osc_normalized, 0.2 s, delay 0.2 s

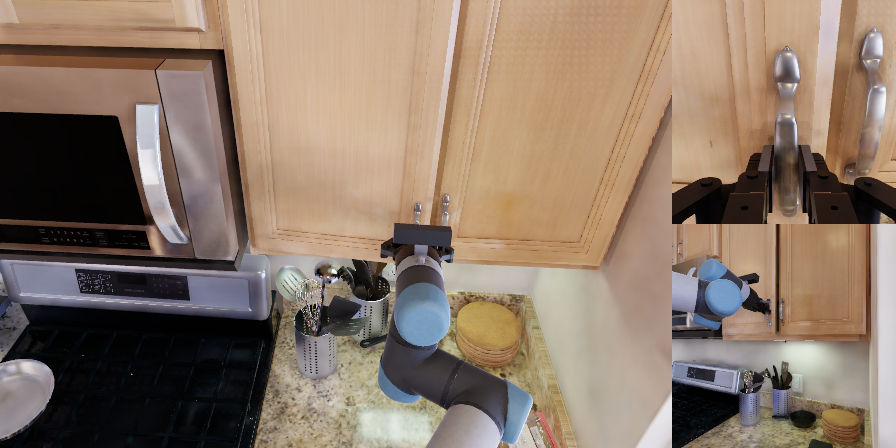R 656 -95 601, 96 -4 -27, -4 -100 0, 14. Camera -120 -1 1214, 79 6 -60, 7 -100 0

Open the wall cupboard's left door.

[-0.072, 0.020, 0.000, 0.006, -0.007, -0.023, 1.00]
